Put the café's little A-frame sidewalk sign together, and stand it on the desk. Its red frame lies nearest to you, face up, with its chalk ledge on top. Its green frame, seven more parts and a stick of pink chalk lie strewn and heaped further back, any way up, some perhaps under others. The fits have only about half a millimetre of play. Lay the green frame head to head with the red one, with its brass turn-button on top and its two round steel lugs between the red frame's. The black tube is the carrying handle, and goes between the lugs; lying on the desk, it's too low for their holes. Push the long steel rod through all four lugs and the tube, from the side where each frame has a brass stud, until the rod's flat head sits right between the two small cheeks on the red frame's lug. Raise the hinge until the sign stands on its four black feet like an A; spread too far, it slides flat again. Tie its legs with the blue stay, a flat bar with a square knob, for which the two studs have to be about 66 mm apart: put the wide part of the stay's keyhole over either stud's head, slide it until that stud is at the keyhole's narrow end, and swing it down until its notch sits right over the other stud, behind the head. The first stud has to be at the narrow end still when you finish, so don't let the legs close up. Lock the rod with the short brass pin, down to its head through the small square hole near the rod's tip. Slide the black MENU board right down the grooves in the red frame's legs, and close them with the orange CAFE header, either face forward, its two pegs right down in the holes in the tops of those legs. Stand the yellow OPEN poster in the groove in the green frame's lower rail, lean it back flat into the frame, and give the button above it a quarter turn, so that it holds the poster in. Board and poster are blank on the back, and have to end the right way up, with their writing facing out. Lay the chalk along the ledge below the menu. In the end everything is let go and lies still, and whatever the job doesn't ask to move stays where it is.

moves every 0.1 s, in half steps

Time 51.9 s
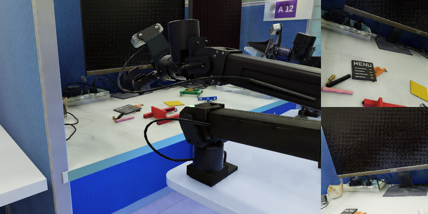C515 R582508499409476532526527593088 L492521423454512588579459546087

R481526528518482474490 L478530535470520503484
R462550557538464448490 L455562569437540504484
R457550555554446439485 L452568589424556511476
R454542550562440442490 L454560593427562516483
R455564556559442437486 L450566588424560516475
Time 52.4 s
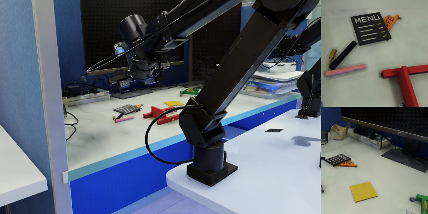C515 R573520514401514502501494600067 L481537441483559579592481534054

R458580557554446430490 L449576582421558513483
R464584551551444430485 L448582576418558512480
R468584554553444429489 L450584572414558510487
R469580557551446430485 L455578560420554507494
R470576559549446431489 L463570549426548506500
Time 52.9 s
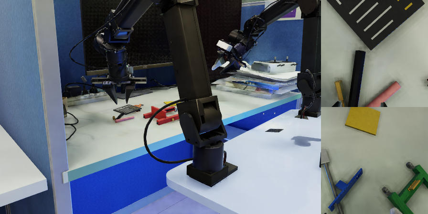C515 R562538531429568482449469581044 L467557464503595531600498497030

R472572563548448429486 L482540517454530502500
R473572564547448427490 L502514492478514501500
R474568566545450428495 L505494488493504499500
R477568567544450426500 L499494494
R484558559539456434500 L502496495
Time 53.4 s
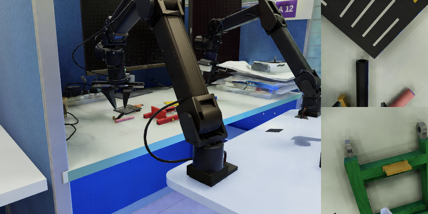C515 R552555549483598497410485540032 L467561465505599516599497488030

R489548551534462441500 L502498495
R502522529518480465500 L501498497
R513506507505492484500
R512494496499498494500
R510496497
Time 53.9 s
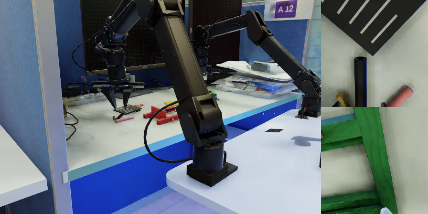C515 R550560555501600508404499527032 L467561465505599515599497487030

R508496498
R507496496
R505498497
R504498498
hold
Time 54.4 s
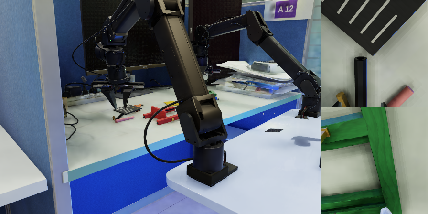C515 R551559554503600508404500527032 L467561465505599515599497487030

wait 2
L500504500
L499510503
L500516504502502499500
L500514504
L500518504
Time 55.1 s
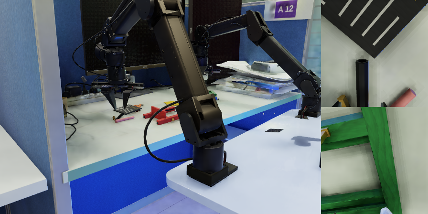C515 R551559554503600507404500527032 L466561465504599516599498487030

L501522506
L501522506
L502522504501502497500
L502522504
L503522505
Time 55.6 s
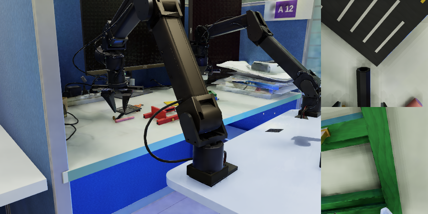C515 R551559554503600507404500527032 L466564466504599516599498486030

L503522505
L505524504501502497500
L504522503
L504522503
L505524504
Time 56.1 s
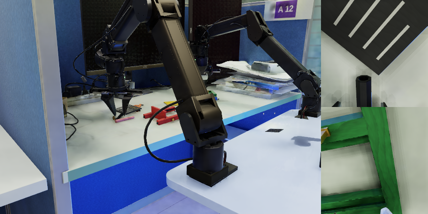C515 R551559554502600508404500527032 L466567467504598517599498485030

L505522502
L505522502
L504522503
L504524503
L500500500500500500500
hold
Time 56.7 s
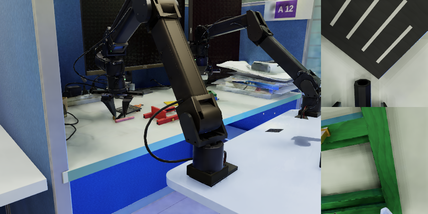C515 R551559554502600508404500527032 L466569467504598517599498485030

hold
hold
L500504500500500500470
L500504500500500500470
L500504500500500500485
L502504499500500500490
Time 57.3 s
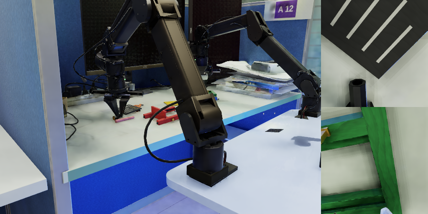C515 R551559554502600508404500527032 L466568467504598517599498485011

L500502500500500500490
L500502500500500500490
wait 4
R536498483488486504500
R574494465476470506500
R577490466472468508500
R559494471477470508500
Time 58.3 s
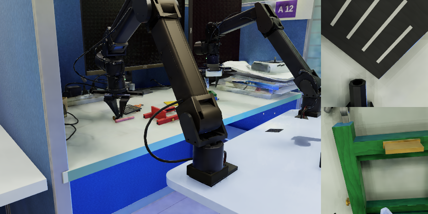C515 R565557549500600495401501514032 L466568467504598517599498485011

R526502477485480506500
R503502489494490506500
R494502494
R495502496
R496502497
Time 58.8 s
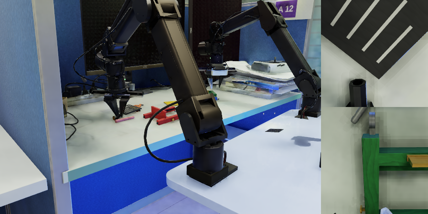C515 R567557548498600491400499507032 L466568467504598517599498485011

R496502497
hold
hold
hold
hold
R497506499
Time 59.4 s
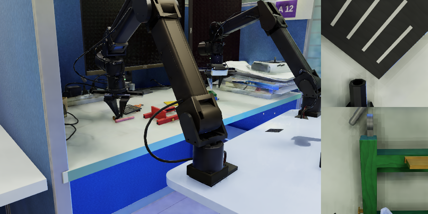C515 R566558547498600490400498507032 L466568467504598517599498485011

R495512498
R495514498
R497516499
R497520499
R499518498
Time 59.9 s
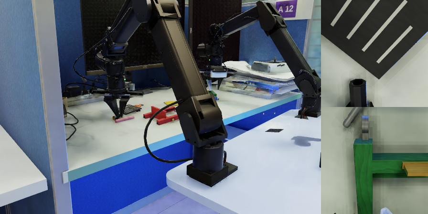C515 R565560547497600491400498506032 L466568467504598517599498485011

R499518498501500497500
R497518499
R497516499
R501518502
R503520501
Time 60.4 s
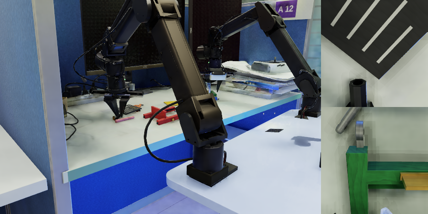C515 R565563546497600491400498506032 L466568467504598517599498485011

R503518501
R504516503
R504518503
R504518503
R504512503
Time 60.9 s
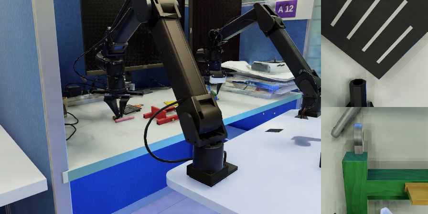C515 R565565546497600491400498506032 L466568467504598517599498485011

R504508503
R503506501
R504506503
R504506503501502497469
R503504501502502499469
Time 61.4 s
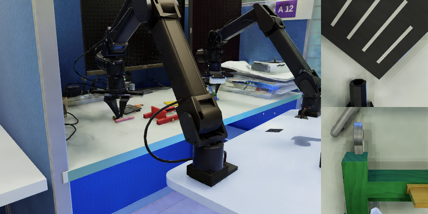C515 R565566546498600491400499506015 L466568467504598517599498485011

R503502501500500500484
R502502499500500500489
R502502499500500500489
R502502499500500500489
R500500500
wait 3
R500478500 L502476499
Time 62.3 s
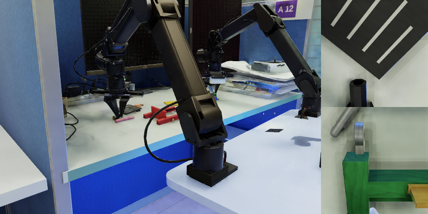C515 R565566547498600491400499506013 L466568467504598517599498485011

R500454500 L503452501
R495448487501504502490 L519438497511510494490
R490450473500508504490 L534436495520518491490
R474468430501524506490 L577440491541538476490
R462486391501538506490 L608442490559552466490
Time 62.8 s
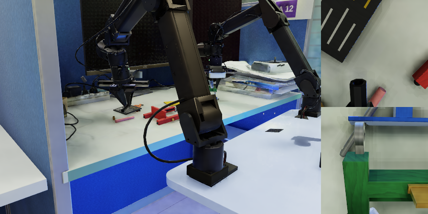C515 R564559537499600492401500516013 L476557464518594531595492470011

R450492373502546508490 L623436493571562462490
R450492377506550511490 L623434497574564465490
R450492382506554511490 L618438496569560468490
R450494382506554511490 L611440495563556469490
R452496381505554509490 L567458498540534481490
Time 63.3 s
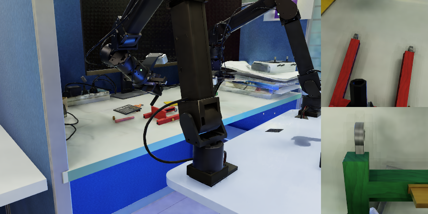C515 R554560506495600496413497549013 L502546461558562553570495429011

R452494381505554509490 L530472502520514491490
R452494381503554510490 L508484502507504496491
R452494381504554512490 L505486504505502497490
R458494396503550510490 L505486502504502495490
R463496409502544508490 L505486502504502495490
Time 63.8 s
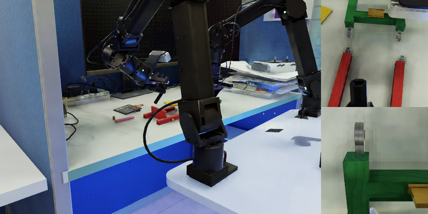C515 R544561477491600503436492576013 L505544461561559553567498426011

R476496451501528506490 L504490503
R487494484501514506490 L501494502
R490492503502506504490
R491492505
R492492502
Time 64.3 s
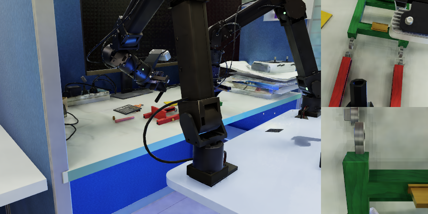C515 R543561473491600504443491582013 L505543462562557554567498426011

R494492501
R494494501
R496496500
R496496500
R496496500
R497498499
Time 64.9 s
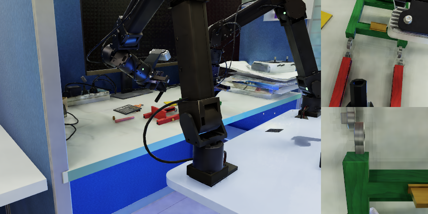C515 R542560473490599505443491582013 L505543462562557554567498426011

hold
hold
R495502498499500503490
R491506496498500505490
R491510496
R495510496
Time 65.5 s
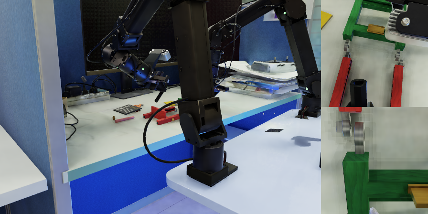C515 R540561473487599505444489582013 L505543462562557554567498426011

R498512496
R501518497
R504516498
R504512498
R501508497
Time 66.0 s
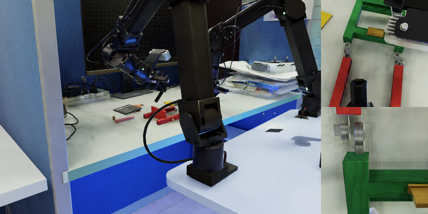C515 R540562473487599505444489582013 L505543462562557554567498426010

R501506497
R502506499
R502506499
R502504499
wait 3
R503500496
R503500494
R502500492
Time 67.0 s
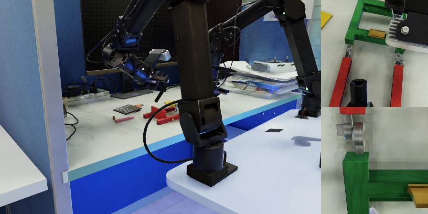C515 R541563472488599504444489582013 L505543462562557554567498426010

R502498492
R503496494
R503496494
R500500496
R498504496
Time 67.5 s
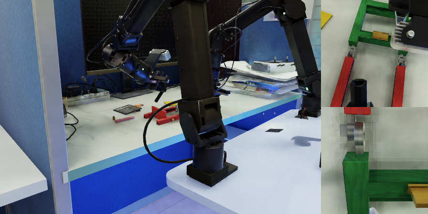C515 R541564471488599504444490582013 L505543462562557554567498426010

R499506498
R499508498
R499506498
R499504498
hold
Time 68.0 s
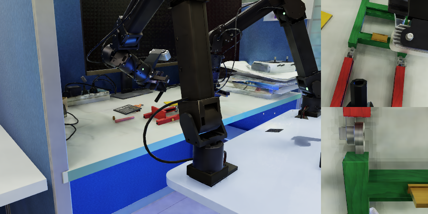C515 R541564471487599504444489582013 L505543462562557554567498426010

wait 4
R503502501498500496490
R501502502495502496490
R503502501493502495490
R505504502493502495490
R505502502494502494490
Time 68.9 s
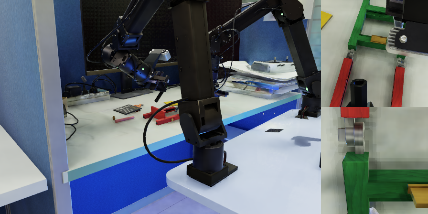C515 R541565470489599501445493583013 L505543462562557554567498426010

R504500503494500494490
R504498503494500494490
R504498503494502494490
R504498503
R504498503
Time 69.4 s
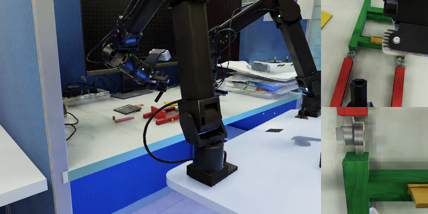C515 R541566470492600497445498584013 L505543462562557554567498426010

R504498503
R504498503
hold
hold
hold
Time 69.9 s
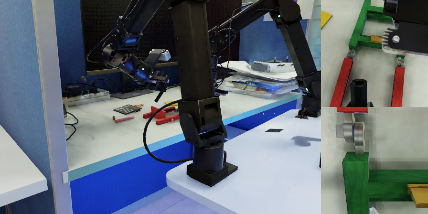C515 R541565471493600497446499584013 L505543462562557554567498426010

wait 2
R499498498
R498498496502498499490
R496498497
R495498496
R495498496
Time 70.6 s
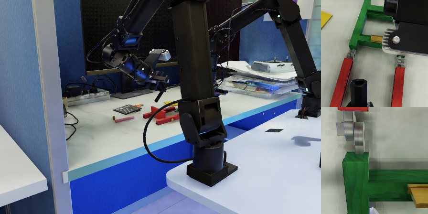C515 R541565471494600498445499584013 L505543462562557554567498426010

R495498496
R496498497
R496498497
R496500497
R496500497
R496498500
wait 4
R499502498499504498490
R500502496497506499490
R503502496
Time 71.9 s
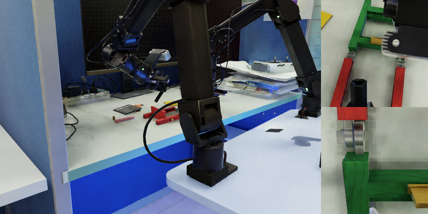C515 R540565470494600498446499584013 L505543462562557554567498426011

R503502496
R504502498
hold
hold
R504500498
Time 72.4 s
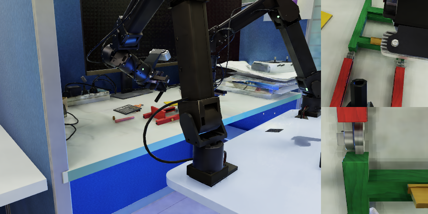C515 R540565470494600497447499585013 L505543462562557554567498426011

R504500498
R504500498
R504500498
R504500498
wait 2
R502500499499500498515
R502500499499500498515
R500500500500500500511
R494500501
R494500501
